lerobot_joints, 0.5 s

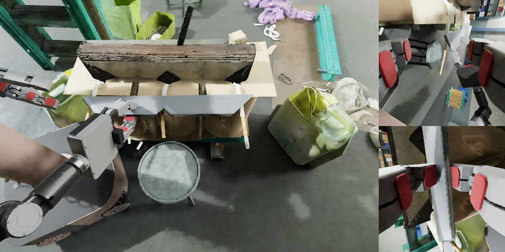R joints -101 89 -128 61 -39 11 -64, 460 -64 592, 57 67 -48, -30 -37 -88, 15. L joints -33 -86 143 -90 -37 -36 -23, 220 97 615, 78 -47 -42, 35 -23 91, 106. Camera 502 -482 1174, 16 42 -89, 90 -42 -3
{"right_j1.pos": -100.9, "right_j2.pos": 89.2, "right_j3.pos": -128.4, "right_j4.pos": 60.8, "right_j5.pos": -39.5, "right_j6.pos": 11.2, "right_j7.pos": -63.8, "right_grip.pos": 14, "left_j1.pos": -32.8, "left_j2.pos": -85.5, "left_j3.pos": 143.0, "left_j4.pos": -90.4, "left_j5.pos": -37.5, "left_j6.pos": -35.6, "left_j7.pos": -22.6, "left_grip.pos": 100}

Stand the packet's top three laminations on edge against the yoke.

{"right_j1.pos": -109.6, "right_j2.pos": 85.5, "right_j3.pos": -131.6, "right_j4.pos": 69.8, "right_j5.pos": -42.6, "right_j6.pos": 9.5, "right_j7.pos": -61.3, "right_grip.pos": 15, "left_j1.pos": -33.8, "left_j2.pos": -85.7, "left_j3.pos": 143.3, "left_j4.pos": -88.3, "left_j5.pos": -37.3, "left_j6.pos": -36.7, "left_j7.pos": -23.6, "left_grip.pos": 100}
